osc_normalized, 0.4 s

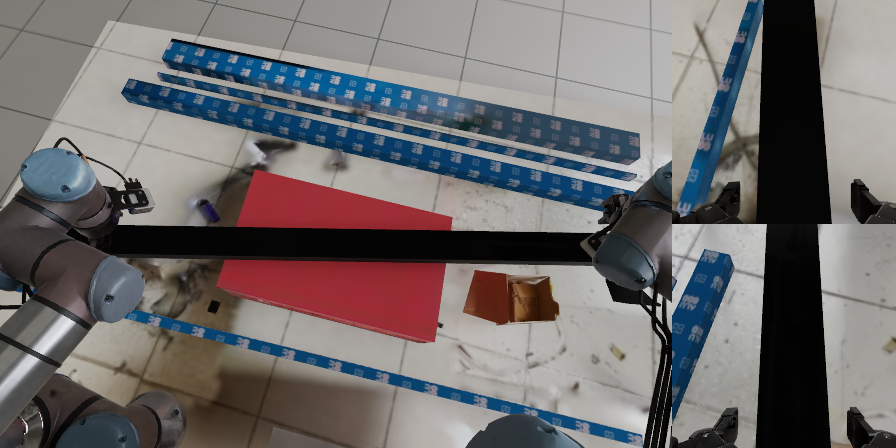R 644 -536 209, 7 -30 -95, -97 -26 1, 88. L 365 486 213, -7 30 -95, 97 25 1, 88. Camera 277 -36 938, 32 9 -94, 28 -96 0

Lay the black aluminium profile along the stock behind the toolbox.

[-0.003, -0.003, -0.129, 0.000, 0.000, 0.000, -1.00, -0.003, 0.002, -0.127, 0.000, 0.000, 0.000, -1.00]
